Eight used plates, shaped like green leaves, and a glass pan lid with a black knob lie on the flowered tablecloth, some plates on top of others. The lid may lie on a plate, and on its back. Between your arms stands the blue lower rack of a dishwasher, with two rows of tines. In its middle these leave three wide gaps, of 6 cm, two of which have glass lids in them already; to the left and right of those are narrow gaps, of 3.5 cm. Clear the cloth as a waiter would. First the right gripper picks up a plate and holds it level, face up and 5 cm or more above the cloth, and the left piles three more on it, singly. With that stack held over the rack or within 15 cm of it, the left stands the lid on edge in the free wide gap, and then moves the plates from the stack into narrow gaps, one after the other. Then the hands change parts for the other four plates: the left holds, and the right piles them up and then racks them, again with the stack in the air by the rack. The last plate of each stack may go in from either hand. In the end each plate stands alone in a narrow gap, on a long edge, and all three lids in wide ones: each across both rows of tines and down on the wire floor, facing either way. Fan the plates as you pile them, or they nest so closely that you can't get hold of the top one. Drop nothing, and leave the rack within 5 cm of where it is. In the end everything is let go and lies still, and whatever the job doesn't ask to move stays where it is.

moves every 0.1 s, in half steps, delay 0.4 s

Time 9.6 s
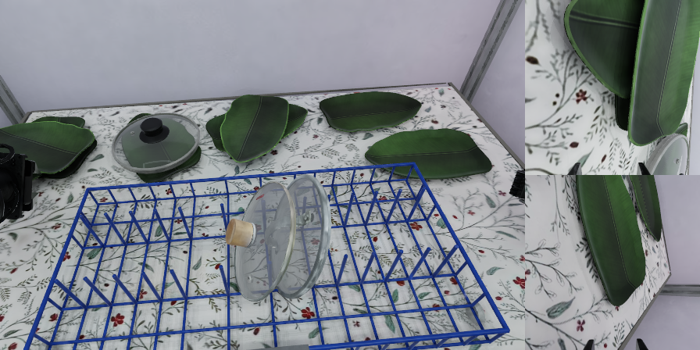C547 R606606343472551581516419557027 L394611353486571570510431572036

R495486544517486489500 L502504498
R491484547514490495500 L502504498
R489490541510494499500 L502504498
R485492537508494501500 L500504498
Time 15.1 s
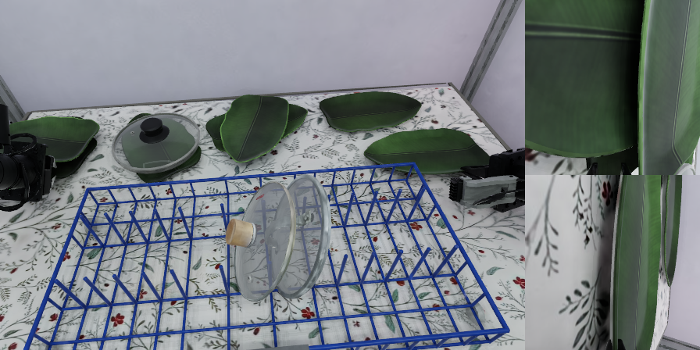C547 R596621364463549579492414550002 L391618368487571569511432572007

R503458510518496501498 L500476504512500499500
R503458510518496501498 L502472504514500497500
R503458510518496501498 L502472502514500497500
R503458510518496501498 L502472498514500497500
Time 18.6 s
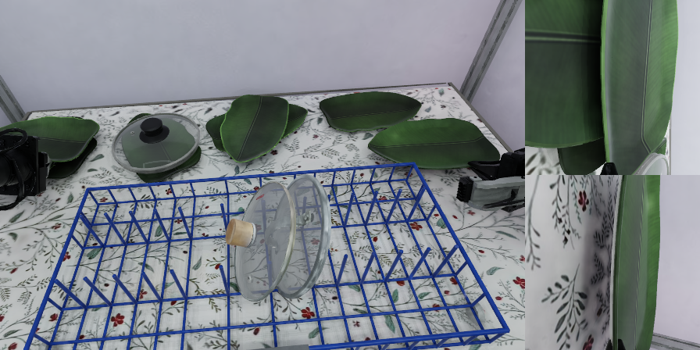C547 R597615363461540583494409541002 L392613369488562577510423563000

R501452510488522501498 L497422508540502497500
R493412520494526500498 L499444512526500498500
R482386529502522498498 L501460514516500499500
R471374534508514499498 L501468510512500499500
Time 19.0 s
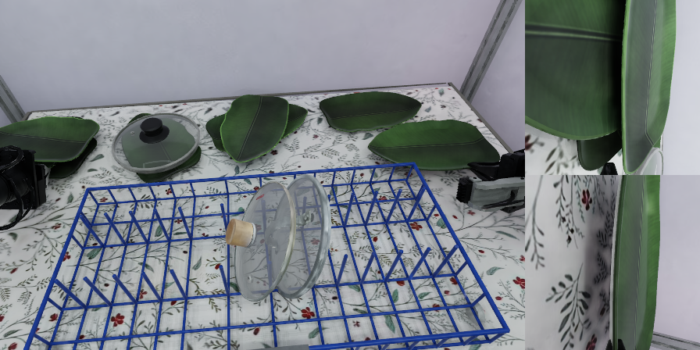C547 R598618362464544582495411545002 L391613365489552585508415552000

R469378536508508499498 L501470508510502501500
R464384529506506498498 L501470508510502501500
R466400524506502498498 L501472508508502501500
R458394523508496499498 L501472508508500501500
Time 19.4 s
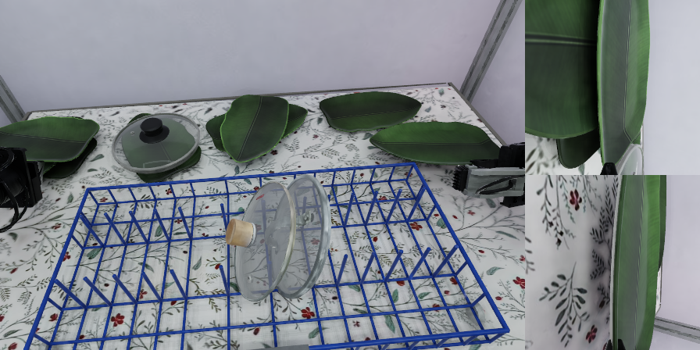C547 R596611362471549582499414551002 L391610365490546588507412547000

R454390523510492501498 L501472508508500501500
R446380524510486501498 L501472508508500501500
R450384522514486501498 L501474508508500501500
R442382522514482501498 L501474508508500501500
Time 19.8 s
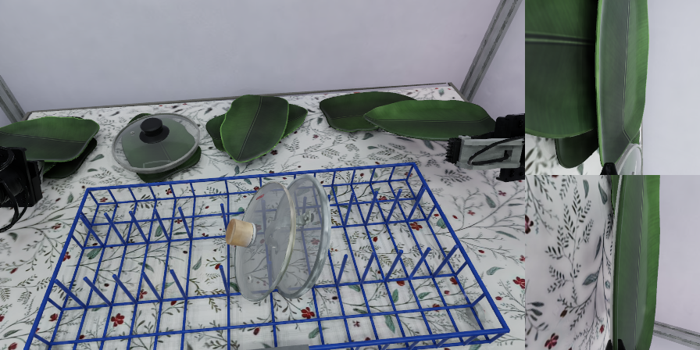C547 R591601365473550582499414552002 L391610366490546588507412546000

R432388519514478503498 L502478506506500500500
R418386518512474503498 L502486506
R423392516514474503498 L502494504
R419398514514470503498 L504494500498498500500
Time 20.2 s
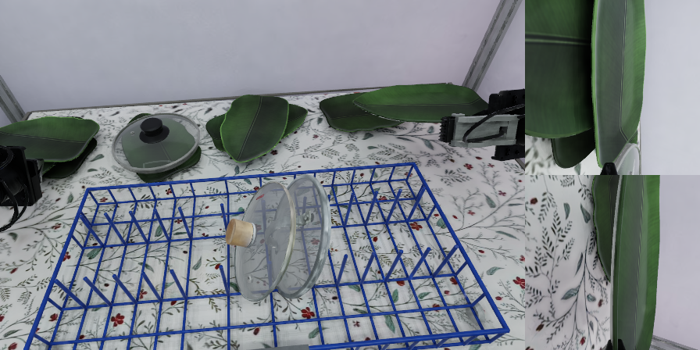C547 R586592368470551581496415552002 L391609366490545589507411545000

R415408512514468503498 L506492496496496500500
R405410515512464501498 L509488493492494499500
R413422514512468501498 L509492491492494501500
R407436511510464501498 L527486488490494501500
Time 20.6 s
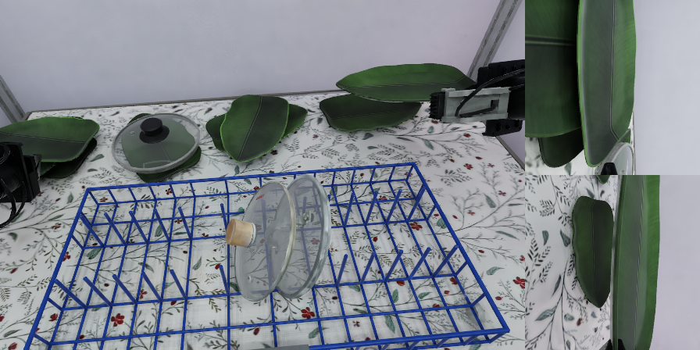C547 R577582371463549579493414551002 L391606366490543590507410543000

R405448507510462501498 L543482485490496501500
R395448508510458503498 L553474482490496501500
R409448508512464503498 L543478485492496501500
R410452504514462503498 L547478483492496501500
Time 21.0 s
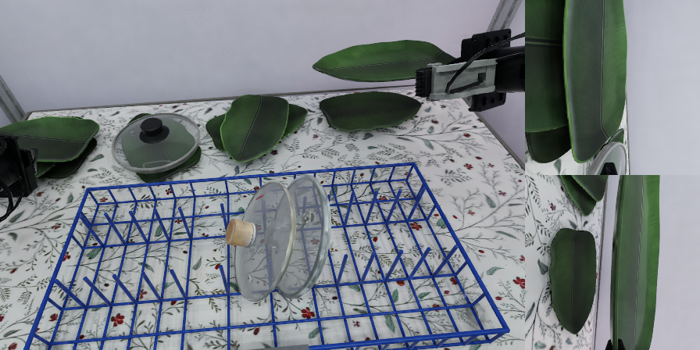C547 R567573374453547575488412547002 L391602366488542590506410543000

R410456500514460503498 L554484480490496501500
R402462503514456503498 L568482475488500501500
R414464500512462503498 L558486480490500501500
R416470496512460505498 L556482480490502501500
